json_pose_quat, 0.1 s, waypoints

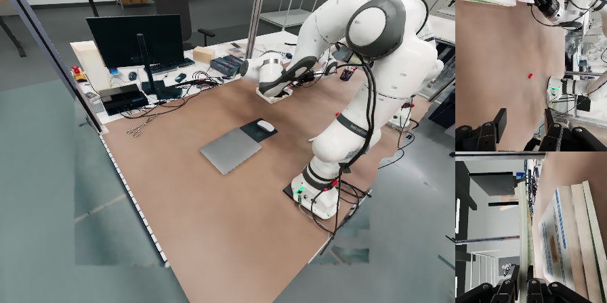R 620 -129 110, 39 91 -12, -8 -9 -99, 13. L 406 258 261, -26 -87 -43, -12 -41 90, 51. Camera -49 1145 767, 46 -47 -76, -63 -77 9
{"right": {"position": [0.620, -0.129, 0.110], "rotation": [0.653, -0.729, 0.165, -0.120], "gripper": 0.013}, "left": {"position": [0.406, 0.258, 0.261], "rotation": [0.530, 0.836, -0.119, -0.077], "gripper": 0.051}}

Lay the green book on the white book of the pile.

{"right": {"position": [0.619, -0.125, 0.101], "rotation": [0.642, -0.740, 0.151, -0.132], "gripper": 0.000}, "left": {"rotation": [0.534, 0.834, -0.119, -0.077]}}
